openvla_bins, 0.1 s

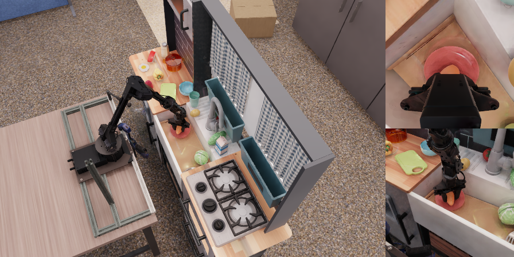R -62 -3 1519, 2 49 87, 97 21 -15, 29. Camera 1214, -1 -55 -84

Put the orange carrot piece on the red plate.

128 128 128 128 128 128 104
